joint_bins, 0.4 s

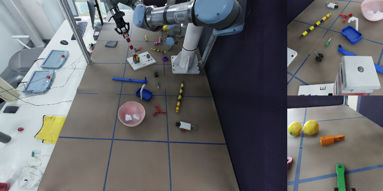R joints 4 -58 105 -150 101 184, 111 -309 57, -19 -81 -55, -97 23 0, 23. L joints -45 -190 -27 -45 -117 -151, 560 2 320, -41 47 -78, 86 50 -15, 34. Camera 360 1117 1016, 3 -58 -82, -100 -4 -2

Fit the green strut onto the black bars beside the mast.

127 119 128 136 128 129 130 128 128 128 128 128 128 101
